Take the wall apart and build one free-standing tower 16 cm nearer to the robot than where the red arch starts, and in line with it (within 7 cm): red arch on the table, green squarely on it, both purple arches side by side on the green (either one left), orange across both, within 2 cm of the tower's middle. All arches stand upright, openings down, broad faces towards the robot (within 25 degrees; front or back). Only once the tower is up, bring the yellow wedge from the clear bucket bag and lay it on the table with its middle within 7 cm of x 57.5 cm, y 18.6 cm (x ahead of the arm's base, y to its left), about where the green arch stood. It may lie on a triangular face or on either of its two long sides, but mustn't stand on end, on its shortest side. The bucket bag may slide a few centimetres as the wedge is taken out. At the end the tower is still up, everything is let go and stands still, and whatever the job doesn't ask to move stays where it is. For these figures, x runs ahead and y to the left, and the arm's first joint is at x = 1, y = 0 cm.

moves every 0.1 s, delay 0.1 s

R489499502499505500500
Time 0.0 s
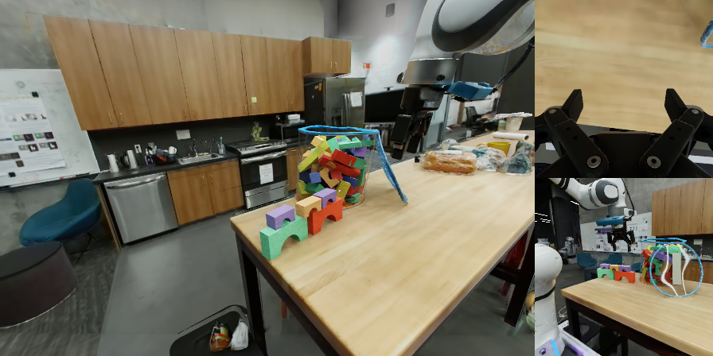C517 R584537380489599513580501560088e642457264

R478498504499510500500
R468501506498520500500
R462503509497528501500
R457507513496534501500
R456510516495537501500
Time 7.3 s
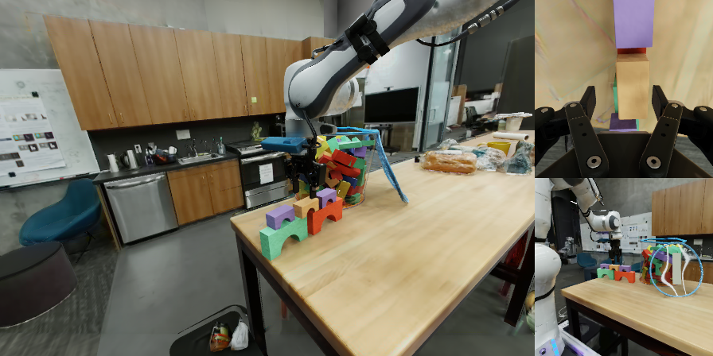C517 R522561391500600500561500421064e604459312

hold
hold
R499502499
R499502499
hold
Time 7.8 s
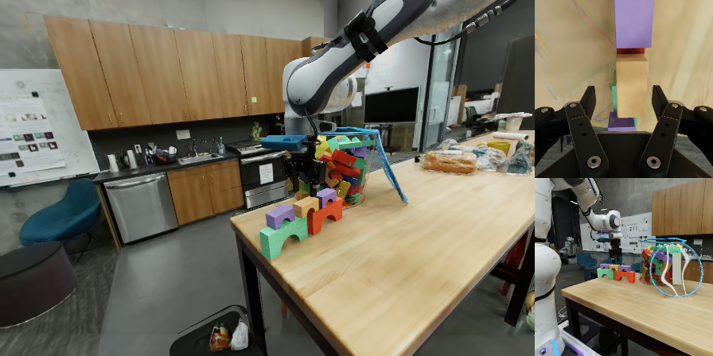C517 R522560391501600499563499422064e603459312

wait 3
R499508496
R499518493500499501500
R500525492
R500530494
R500528497
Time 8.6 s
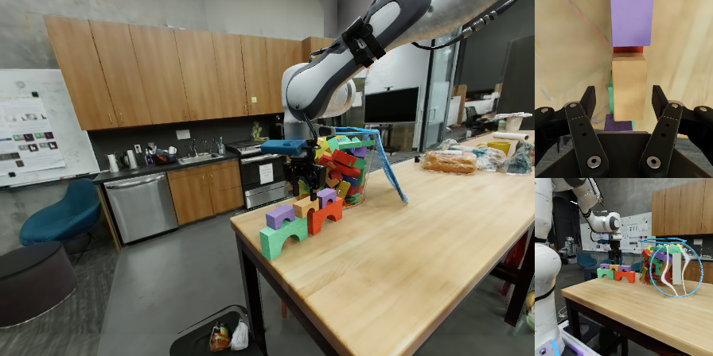C517 R522565390502600497563497423064e602460314

R499524499
R499516500503500501460
R500510500503500501460
R500505500503500501460
R501503501503500501460
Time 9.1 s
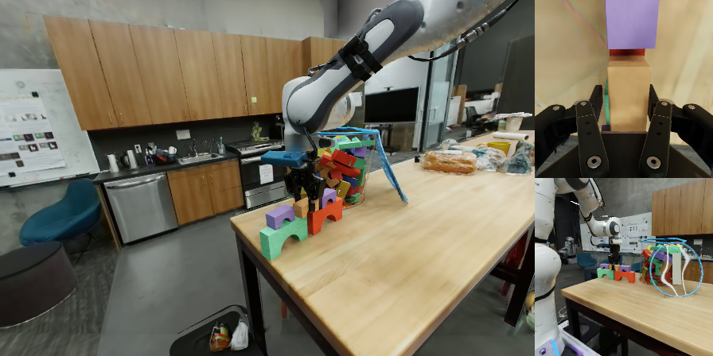C517 R521570389501600496563496423039e601461315

R501503501504500501460
R501503501504500501462
R502492500503500501462
R503480500502501500462
R503459500
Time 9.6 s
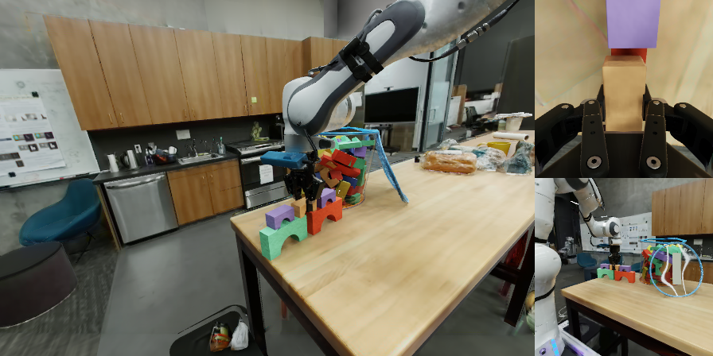C517 R521570390500600498564498423038e602460315

R504441499
R509440484
R513446468499502499490
R518477450498503500490
R522505437498504500490
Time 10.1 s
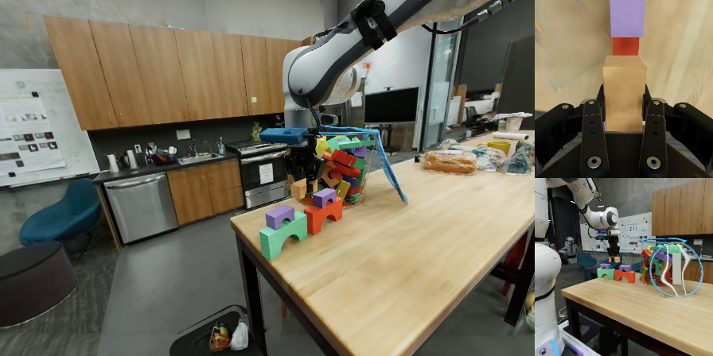C517 R522554387500600501564501423038e606457307

R527526430498505499490
R527536429499505500490
R527537430500505500490
R527536431500506501490
R526534433501506501490
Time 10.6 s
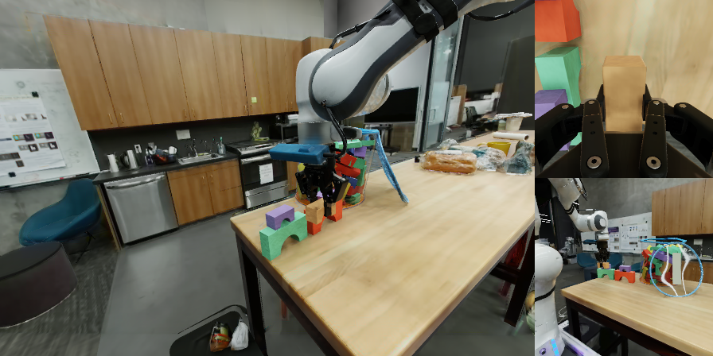C517 R529564364502600498562497422038e612453294

R526533434501506502490
R525534436502506502490
R525535437502506502490
R521535451502505501490
R516534464501504501490
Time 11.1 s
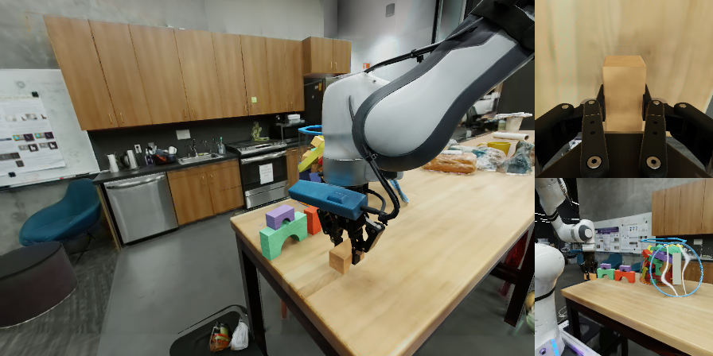C517 R536579340501600498559498419038e618452283

R510522481501504501490
R504511492500504502490
R499503497500503502490
R497499498499503502490
R497498498499503501490
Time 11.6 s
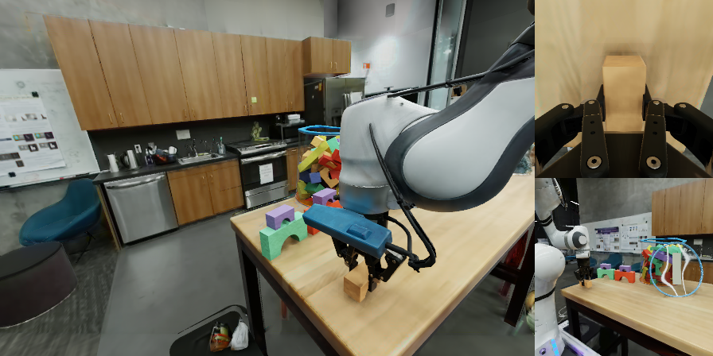C517 R540587334501600500558499419038e619452281

R497499498
R498498499
R498498499
R498498499
R498499500
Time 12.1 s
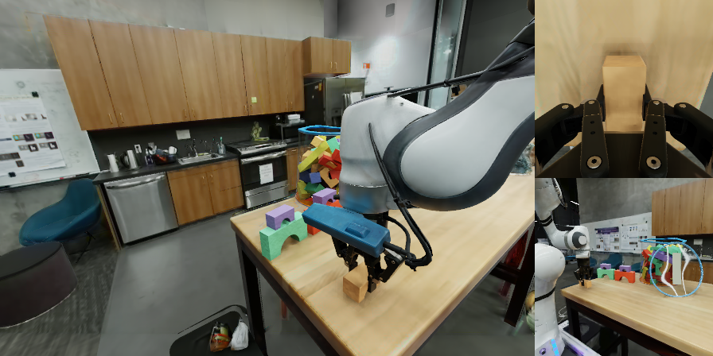C517 R540587333501600499556499417038e619452281

R499499500
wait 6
R500503502
R500506502500501501490
R500508502
R501511502
R502511501
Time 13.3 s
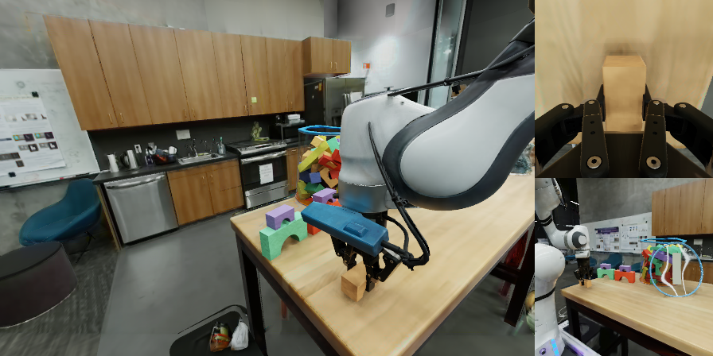C517 R539587333499600499556500417038e618452281

R502511500
R502509500499500499526
R502508500499500499526
R501508500500500500526
R501507500500500500518
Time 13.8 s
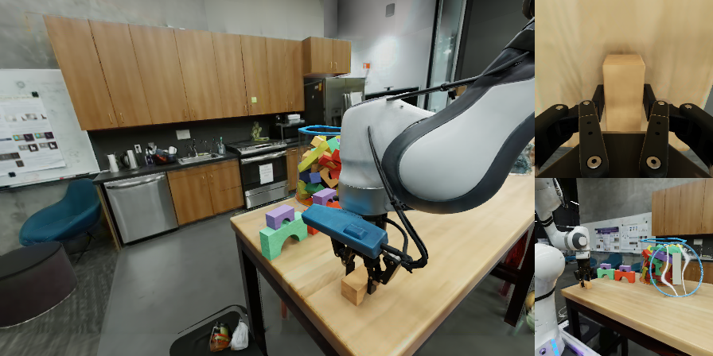C517 R539588334500600499555499417050e618452282

R501493500500500500508
R502477501
R501454508
R502434514
R503428530500498499500
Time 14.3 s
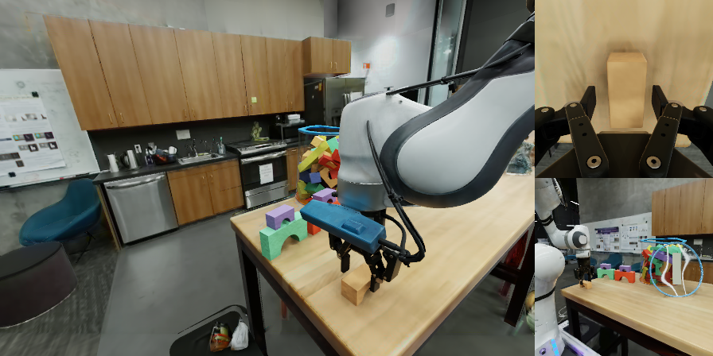C517 R539584335499600499555500416063e619452280

R504430544499497500500
R506446559499495499500
R507462570499494498500
R506477576498494497500
R504487578497494497500
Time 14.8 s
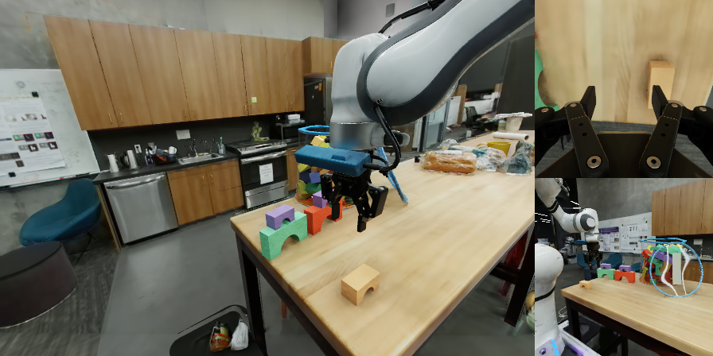C517 R539563353497600502555503417063e622453278

R501492579497494496500
R500493580497493496500
R499493581497493496500
R499493582497493497500
R499498578497493497500
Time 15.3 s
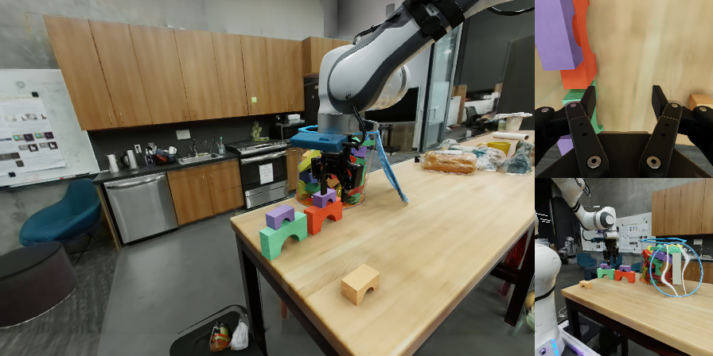C517 R539559382497600502559503419063e614453295

R500503574497494496500
R500504551497495496500
R500503530497496496500
R501499513498496496500
R502494504499496497500
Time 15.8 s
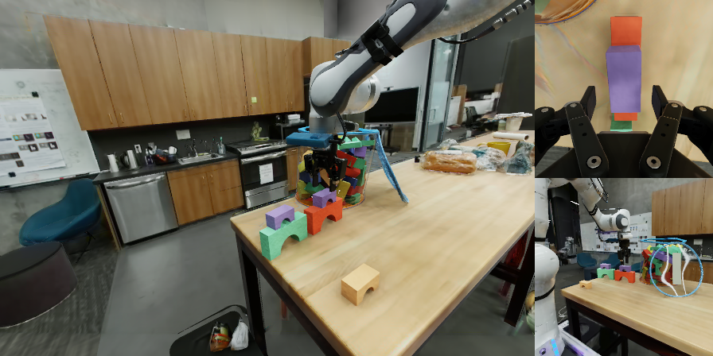C517 R538562402497600500561502421063e608457311

R504492501499496497500
R505492500499496497500
R504494500499497497500
R503496500
R502499500
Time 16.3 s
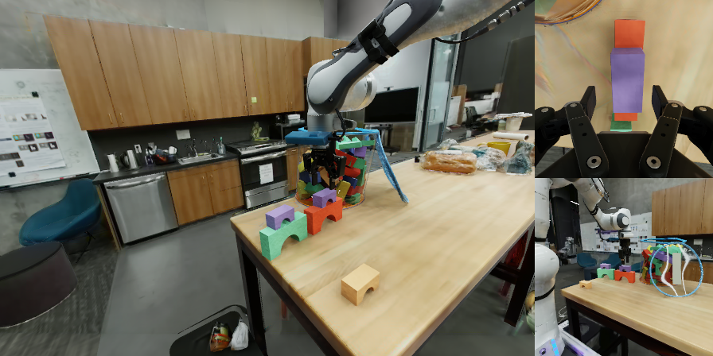C517 R539560403499600500563500423063e607458312

hold
hold
hold
hold
hold
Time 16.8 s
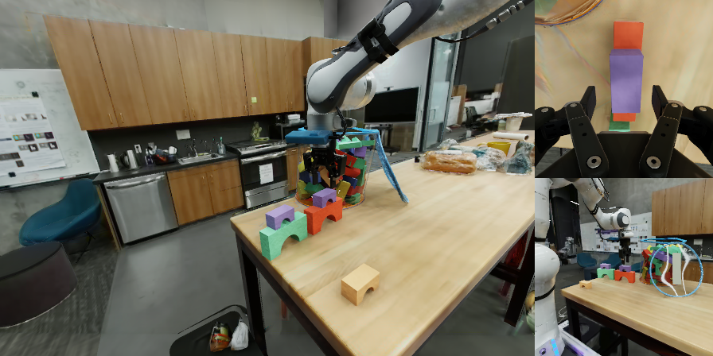C517 R539560403500600499564499423063e607458312

R500511500
R499521500
R499527500
R499531501
R498528502
R499523502503501502500
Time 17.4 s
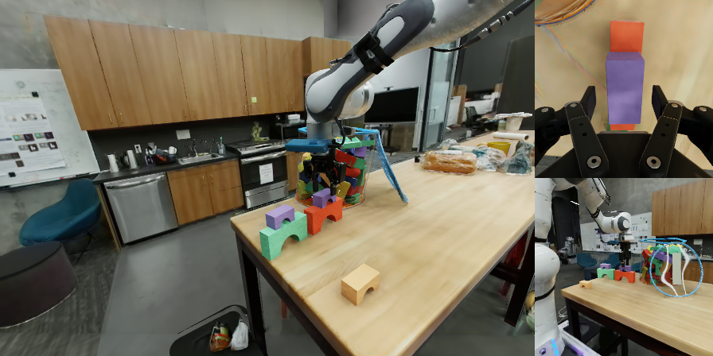C517 R539567403502600497564497423063e606459315

R499514501503501502460
R499508501503501502460
R499503501503501502460
R499502501503501502460
R499502501503501502461
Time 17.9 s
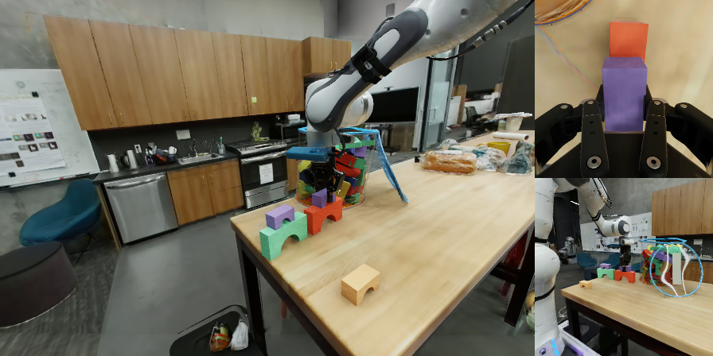C517 R539571403502600497564497423037e605460317

R499502501503501502464
R497492493502501501464
R496482485502501501464
R489479464501503500490
R484479444501504500490
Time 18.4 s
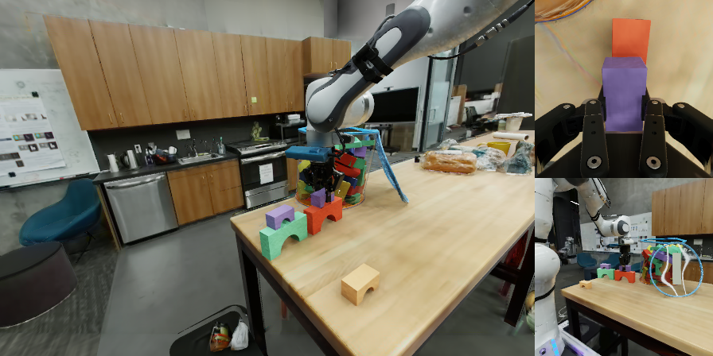C517 R538570402500600499564499424036e605459315

R480486427500505500490
R479492417500506500490
R480497415499506500490
R481501416500506501490
R481508420500507502490
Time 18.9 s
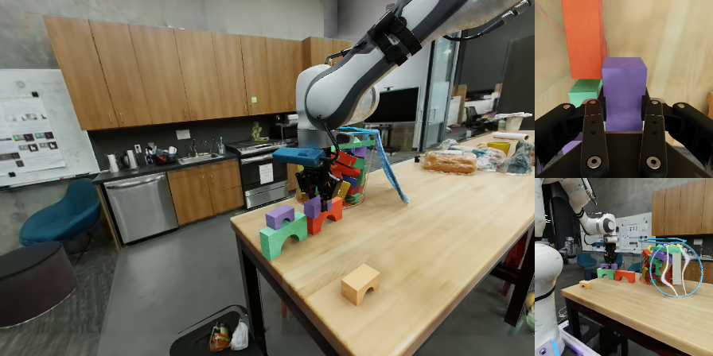C517 R528567377502600500562499422036e608455303

R482514423500507502490
R485530433500506502490
R487543443499506502490
R492549462499505501490
R496550478499504501490
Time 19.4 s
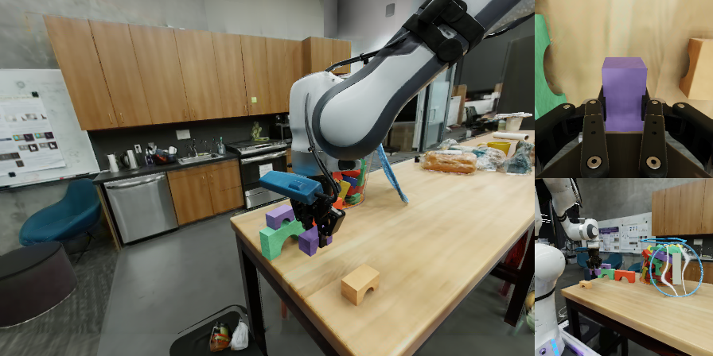C517 R522577351501600501559500419036e609454296

R497535492499503501490
R497520499
R496507501
R496500502
R496499502
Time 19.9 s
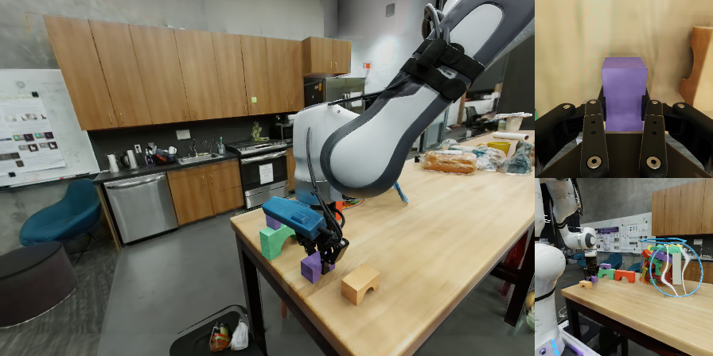C517 R521587347500600499558499418036e605455299

R497499502
R497499502
R497499502
R498499501
R498499501
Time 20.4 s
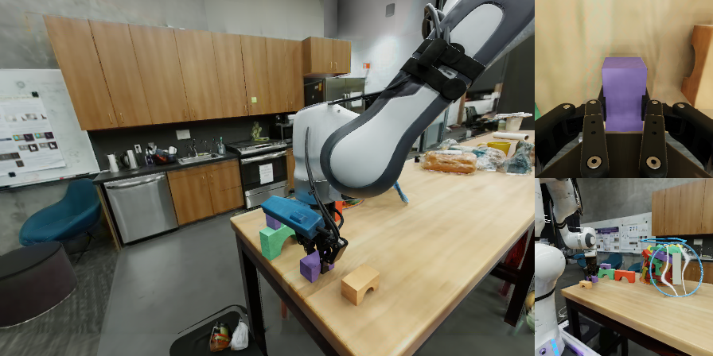C517 R521587347500600500556500417036e605455299

hold
hold
hold
hold
hold
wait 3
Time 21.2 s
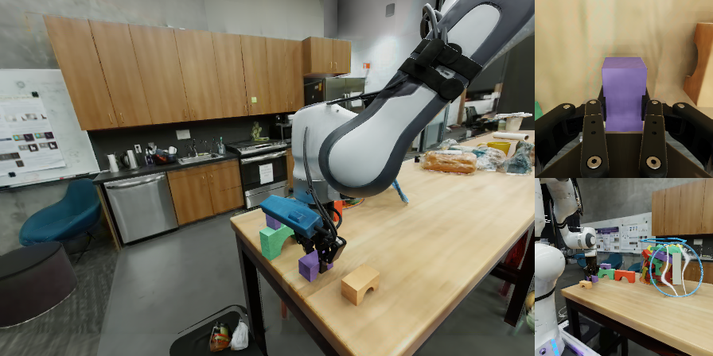C517 R520587348499600500556500417036e605455300

hold
R502503500
R502507500499499499490
R502509500
R501510501
R500507501
R499504502
R499502502500500501528
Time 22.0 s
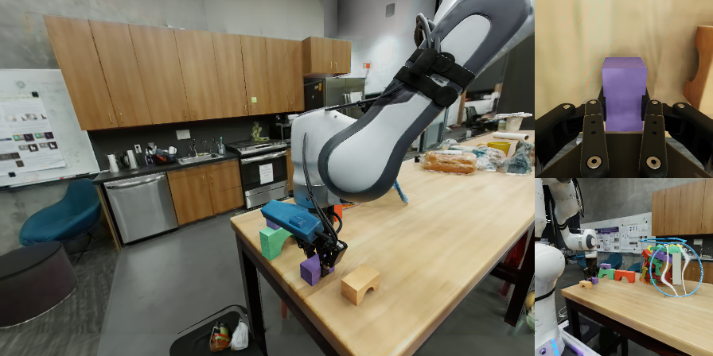C517 R521590347501600499557498418036e604456301

R499502502500500501528
R499502501500500501528
R499502501500500501520
R502489501501500501510
R505476501
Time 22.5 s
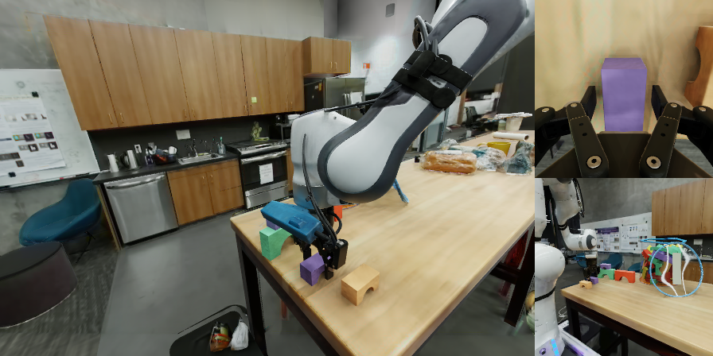C517 R521590348501600499557498418064e604456300

R511458508
R519442514
R526440529
R529444541499498500500
R529460551498497500500
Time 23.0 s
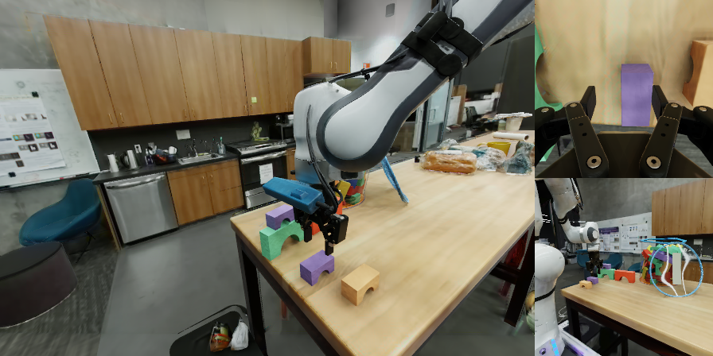C517 R524577355500600502556501417063e609454297

R526475557497497500500
R522487560496497500500
R518493562496497499500
R515498564496496499500
R514499566496496498500
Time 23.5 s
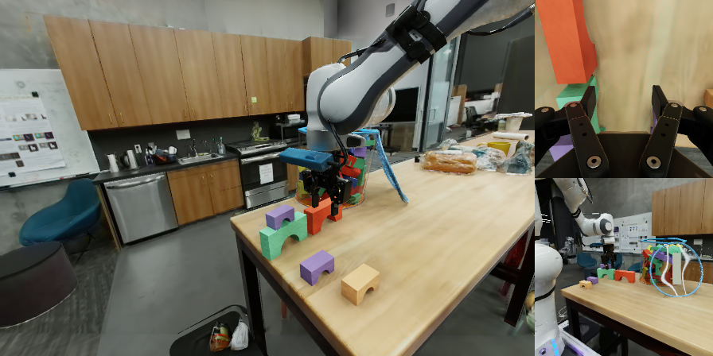C517 R534568382499600502557503418063e610455302

R513504563497496498500
R511509559497496498500
R506508538497496498500
R502505519497497498500
R499500504497497498500
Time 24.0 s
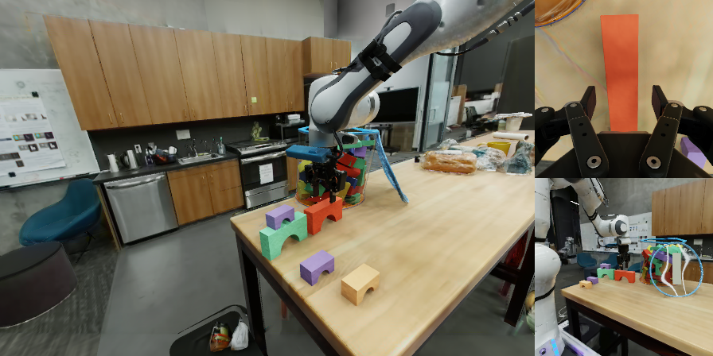C517 R539570402499600502558502419063e606458313

R498496497498497498500
R499494495498497499500
R500494494498497499500
R500495494
R500497495
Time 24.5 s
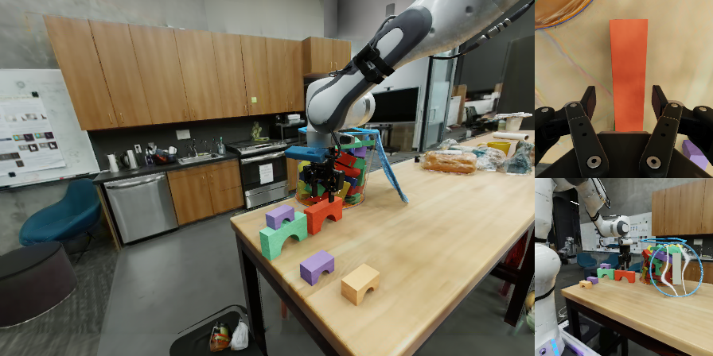C517 R538571403500600500560500420063e605459315

R500498497
R501498498
R502499499
R502499499
R501499499
